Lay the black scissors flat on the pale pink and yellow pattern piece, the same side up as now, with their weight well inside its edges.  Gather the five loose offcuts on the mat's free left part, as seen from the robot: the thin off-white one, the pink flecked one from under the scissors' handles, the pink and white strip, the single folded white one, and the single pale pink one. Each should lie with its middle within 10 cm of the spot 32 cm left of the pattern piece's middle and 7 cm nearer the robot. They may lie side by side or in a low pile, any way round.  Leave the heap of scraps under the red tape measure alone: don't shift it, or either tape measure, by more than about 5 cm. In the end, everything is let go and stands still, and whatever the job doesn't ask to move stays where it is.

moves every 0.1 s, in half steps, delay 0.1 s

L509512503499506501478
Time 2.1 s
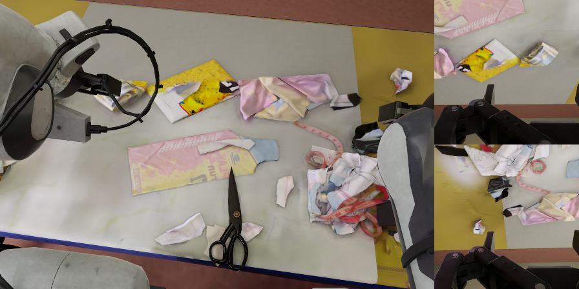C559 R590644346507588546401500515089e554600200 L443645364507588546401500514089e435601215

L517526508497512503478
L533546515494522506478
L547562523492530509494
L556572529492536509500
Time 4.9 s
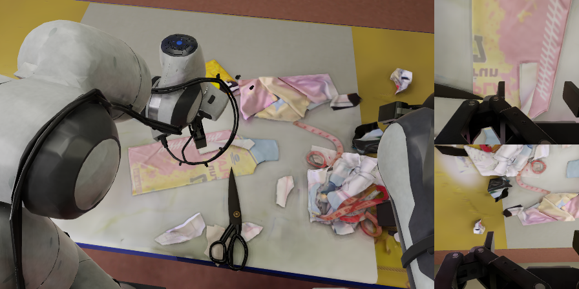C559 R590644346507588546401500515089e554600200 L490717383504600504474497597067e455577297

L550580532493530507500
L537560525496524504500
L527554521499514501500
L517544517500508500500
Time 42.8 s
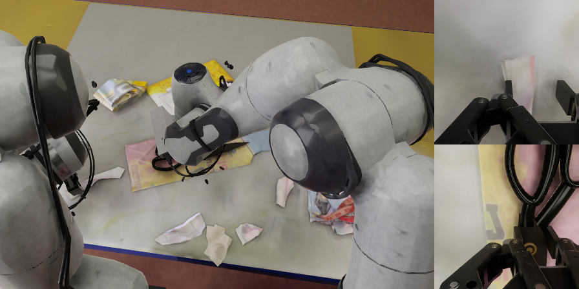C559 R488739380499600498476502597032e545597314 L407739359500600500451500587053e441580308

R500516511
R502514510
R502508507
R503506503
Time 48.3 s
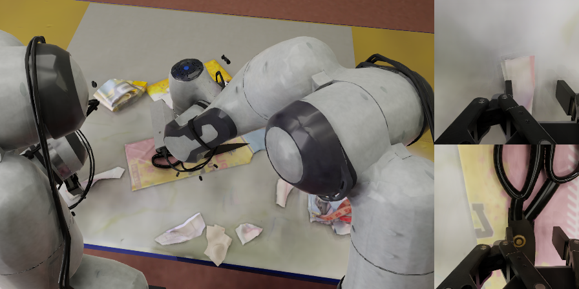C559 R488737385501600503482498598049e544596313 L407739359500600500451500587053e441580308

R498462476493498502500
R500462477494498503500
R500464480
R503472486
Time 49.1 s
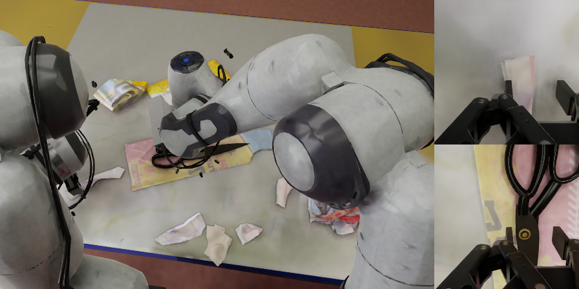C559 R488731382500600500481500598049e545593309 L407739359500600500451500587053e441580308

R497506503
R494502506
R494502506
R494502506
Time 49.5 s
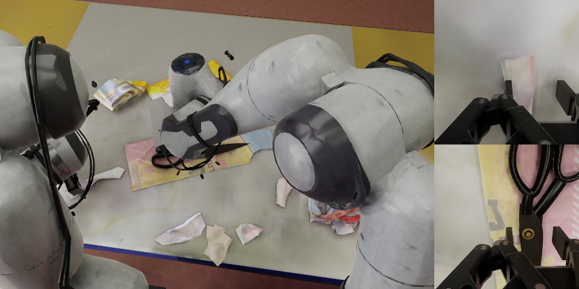C559 R488732382500600500481500598049e545593309 L407739359500600500451500587053e441580308

R496502504
R497504503
R499504501
R499504501
R499504501
R499504501
R499504501
R499504501
R499504501
R499504501
R496504518499500499460
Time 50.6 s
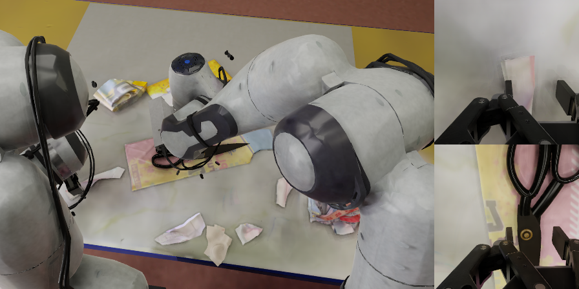C559 R488731382500600500481500598049e545593309 L407739359500600500451500587053e441580308

R493504533500500500460
R490504562500498500460
R486504587499496499469
R483506601499494499486
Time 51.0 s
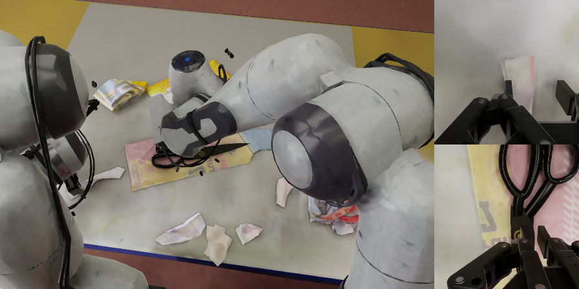C559 R487731387499600501480499598009e545595312 L407739359500600500451500587053e441580308

R481506606497492497492
R479510605497492497500
R480510598497494497500
R484510579
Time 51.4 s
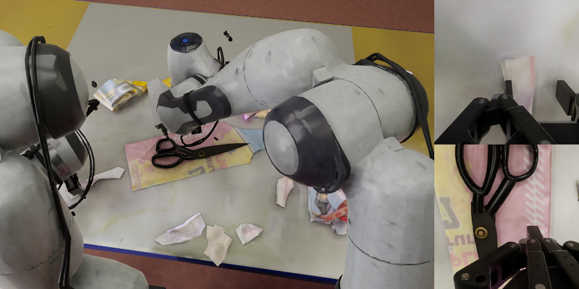C559 R485732401499600501477499597000e543601318 L407739359500600500451500587053e441580308

R488520561
R491528544
R492530534497496497500
R495522526
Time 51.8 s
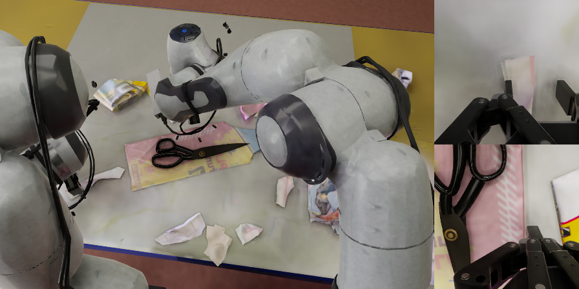C559 R484735407498600500477499597000e542608323 L407739359500600500451500587053e441580308

R496520518
R497516514
R499514510
R499514510
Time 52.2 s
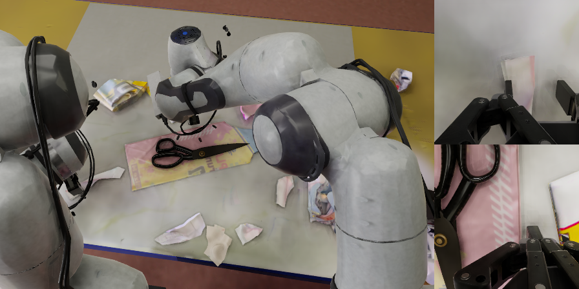C559 R483739408498600500476500597000e542611325 L407739359500600500451500587053e441580308

R500516511
R500516511
R499512513
R499508513
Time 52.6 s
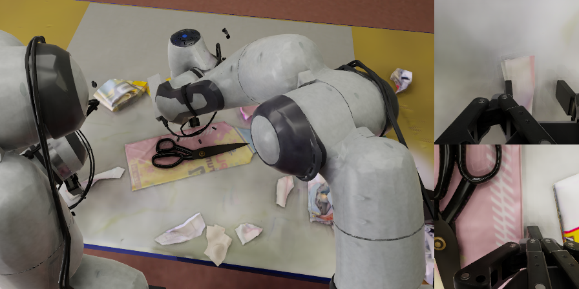C559 R483741408498600499476501597000e541612325 L407739359500600500451500587053e441580308

R499504513
R497500514
R497498514
R497498514
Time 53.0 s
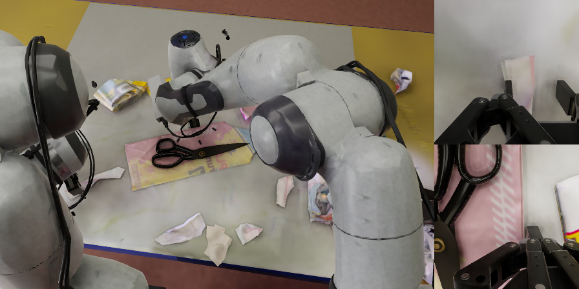C559 R483741408498600499476501597000e541612326 L407739359500600500451500587053e441580308

R499500513
R502502507
R503502503
R503500500
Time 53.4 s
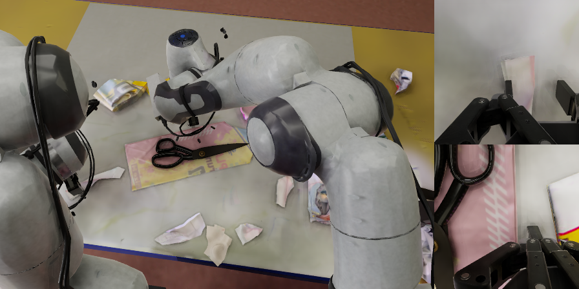C559 R483741410499600500475500597000e540613326 L407739359500600500451500587053e441580308

R504498499
R504498499
hold
hold
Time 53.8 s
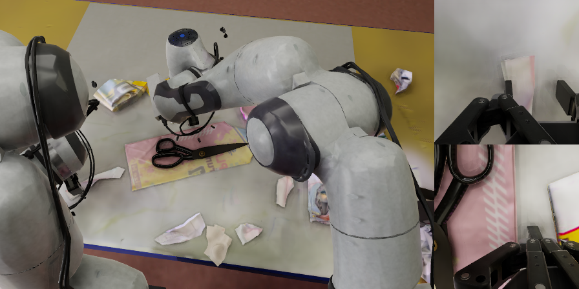C559 R483742410499600499475501597000e540613326 L407739359500600500451500587053e441580308

hold
R504498496
R507496490
R510496484501502499500
R515496479
R519496471501504499500
R522494466
R526494459501506499500
R528494457501506499500
R526494459501508499500
R525494457500508500500
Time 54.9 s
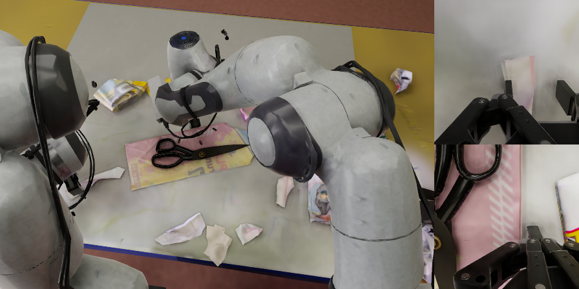C559 R484742408500600499475500597000e540612325 L407739359500600500451500587053e441580308

R525494457500508500500
R523494459500508500500
R523494459500508500500
R522494460500508500500
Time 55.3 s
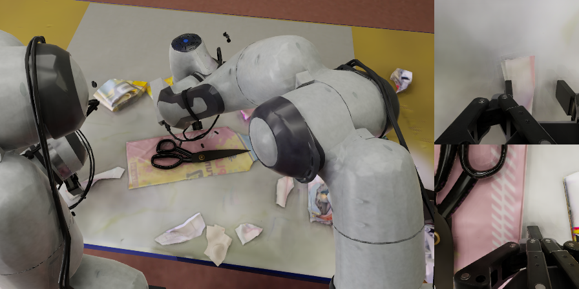C559 R486742406500600500476500597000e541610324 L407739359500600500451500587053e441580308

R519494463500508500500
R516494466500508500500
R514494469500508500500
R514494471500506500500
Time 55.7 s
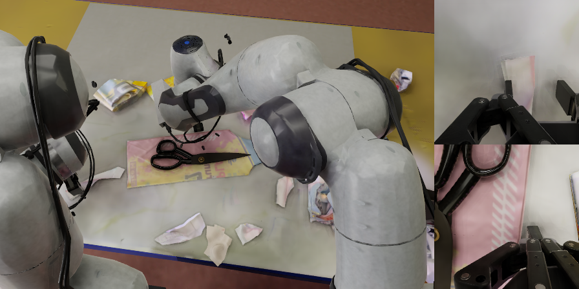C559 R487742405500600500477501597000e541609323 L407739359500600500451500587053e441580308

R514494471501506501500
R514494471501506501500
R512494473
R511496474
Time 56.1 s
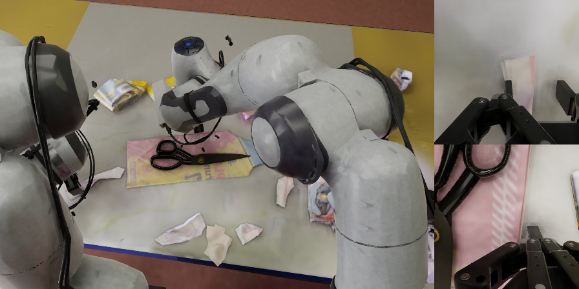C559 R487741404500600501479499598000e541608323 L407739359500600500451500587053e441580308

R508500480
R504504487
R500508494
R497508503
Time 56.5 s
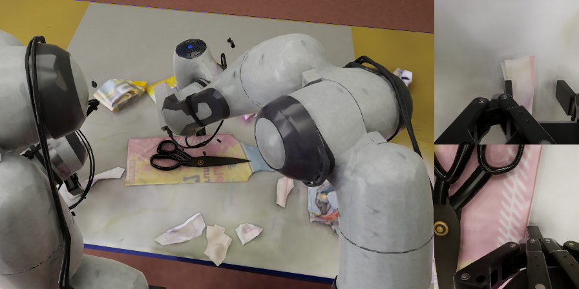C559 R489740401500600500480500598000e542605321 L407739359500600500451500587053e441580308

R496504507
R494504509
R494504509
R494504509
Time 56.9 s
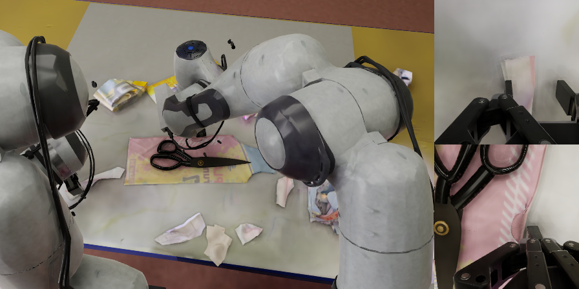C559 R489741400500600500480500598000e542605321 L407739359500600500451500587053e441580308

R494502509
R494504509
R496504507
R496504507
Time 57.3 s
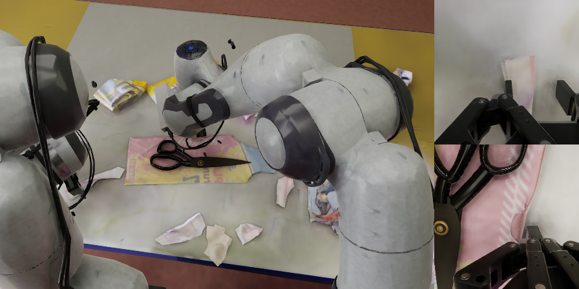C559 R489741400500600500480500598000e542605321 L407739359500600500451500587053e441580308

R494504506
R494504506
R496504504
hold
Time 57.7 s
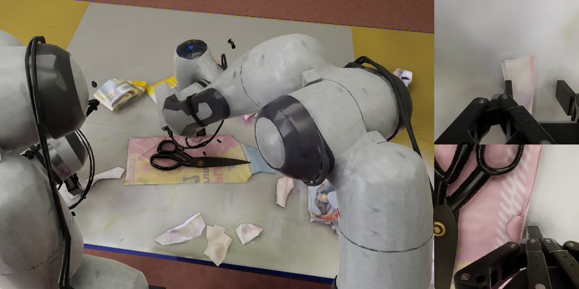C559 R489741401500600500480500598000e542606321 L407739359500600500451500587053e441580308

hold
hold
R501498496
R501498496
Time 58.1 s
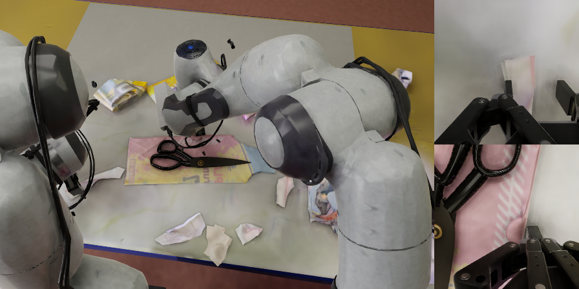C559 R488741402499600500480499598000e542607322 L407739359500600500451500587053e441580308

R503498497
R503498497
R503498497
R503498497
R503482500 L500484500500504500500
R501468501 L500470500500506500500
R504444501499502499500 L507444507501510499500
R507420498499504499500 L520422514501514496500
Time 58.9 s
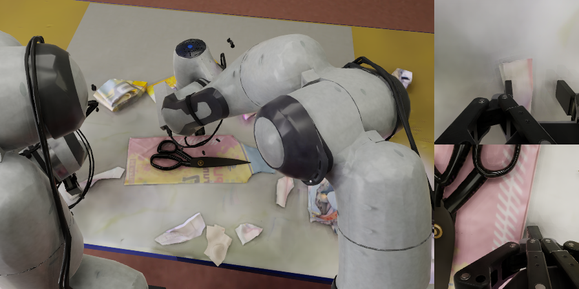C559 R488740402500600500480500598000e542606321 L405739359498600499453500588053e441579307

R521424473 L547426529503516491492
R532436447499506501500 L566438544504516490492
R543460422499508501500 L576460554503518491486
R552476403499508501500 L575478558499518496493
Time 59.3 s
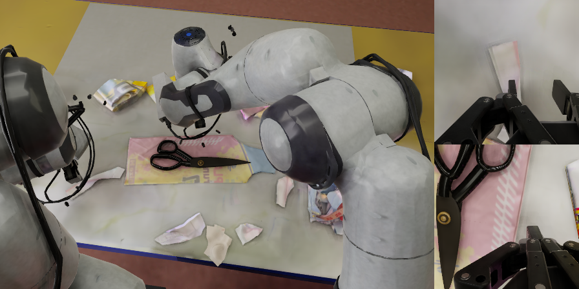C559 R490732400501600500481500598000e544601317 L411730365499600502461498592044e439576298

R555484397500508503500 L572490564496518499488
R556484396501510504500 L569494570496516499493
R556482399501510504500 L563500573494514500488
R558480400501512504500 L558506573494516500493
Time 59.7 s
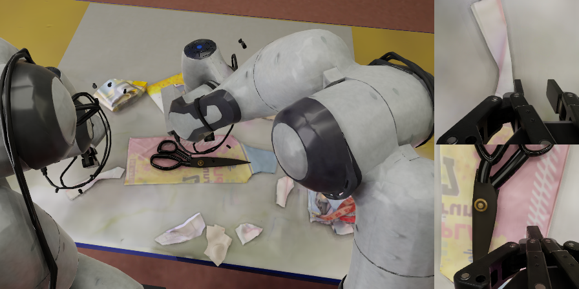C559 R497732388501600499482501598000e546594311 L423727374500600503469497595032e442577299

R556480401503512503500 L555512573493516502487
R555480403503512503500 L554514574493518502493
R554480402503512503500 L554514574493520502487
R554480402503512503500 L555512575493520502493
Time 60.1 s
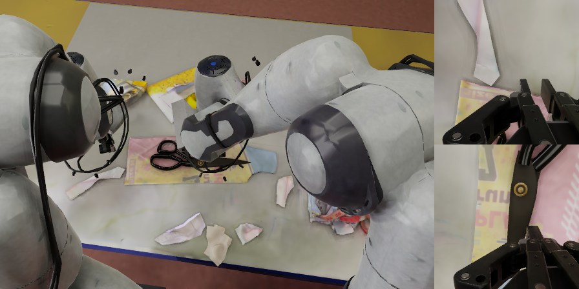C559 R504732377501600498484502599000e549588304 L432728384500600503476497597019e447578305

R555480403504512504500 L555512575493520502488
R555480406504512504500 L558510575493520502493
R551490413506512503500 L553520571493520502488
R544500426506510503500 L549528564494518500493
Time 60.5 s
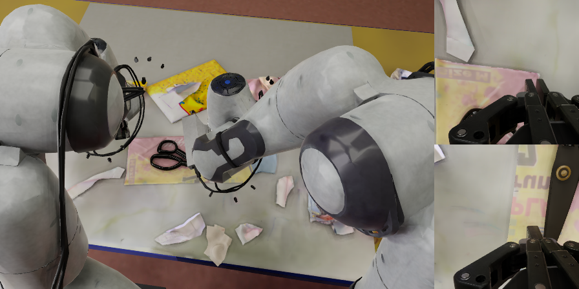C559 R510733366501600498487502599000e551584299 L440728393500600503484497599007e451581310

R533502443506510503500 L535530548494514500494
R522510463504508501500 L519540532493510499500
R517514480504508501500 L506542520494506500500
R513518490504508501500 L500542514494504500500
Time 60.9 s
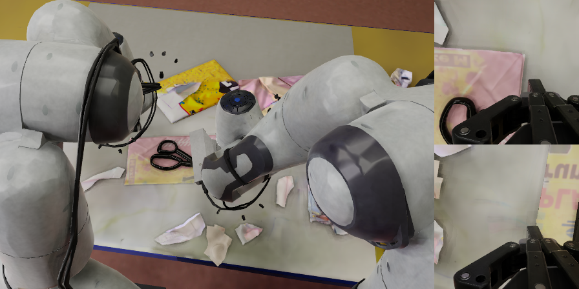C559 R514735358501600498488502599000e552582296 L446732399500600502489498599001e455585316

R511516494504506501500 L496534513
R508520497504506501500 L495530514
R506522497504504501500 L495526514
R506522497504504501500 L493526513
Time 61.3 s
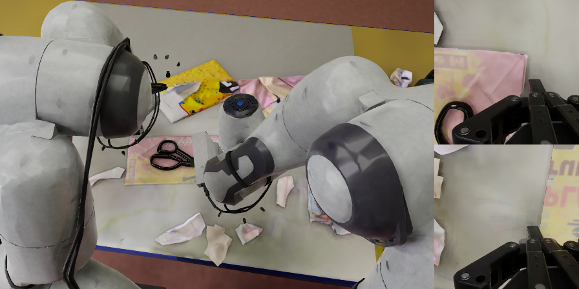C559 R514737358500600498489502599000e552583296 L447736399499600500489500599001e456587320

R506522497 L493526513
R504522499 L493526513
R504522499 L493528513
R504518499 L493522513
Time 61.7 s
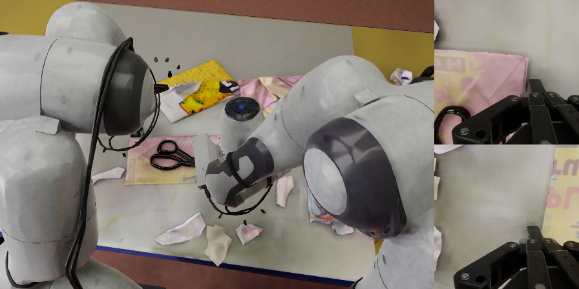C559 R515739358499600498489502599000e551584298 L446738399500600500489500599001e457588321

R503512500 L493516513
R504508501 L493512513
R503504503504504499500 L496508513
R503504503504504499500 L496508513
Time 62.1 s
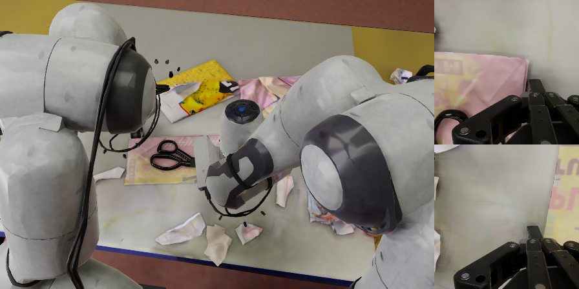C559 R515741357499600498489502599000e551585300 L446740400499600500489500599001e457589323

R503504503504504499500 L496508510
L497508506
L499506501
hold
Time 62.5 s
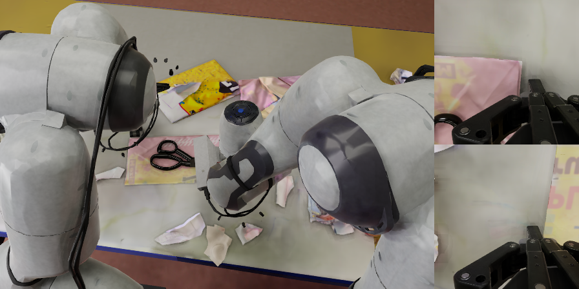C559 R515741358500600499491501600000e551585300 L446741401500600501490499600001e457590324

R500500500 L500500500
hold
hold
hold
